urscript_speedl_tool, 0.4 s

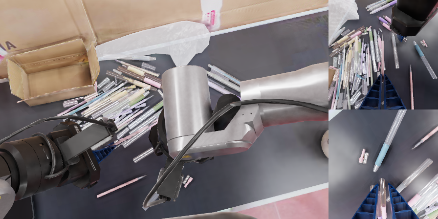R 33 806 151, 0 100 0, -96 0 27, 19. L -108 759 144, 57 74 34, 49 2 -87, 4. Camera 822, 0 96 28, 100 0 0

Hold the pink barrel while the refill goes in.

speedl(in_tool([0.001, -0.001, 0.012, 0.00, 0.00, 0.00]), a=5) # right
rq_move(206) # right
speedl(in_tool([0.000, 0.000, 0.000, 0.00, 0.00, 0.00]), a=5) # left
rq_move(255) # left
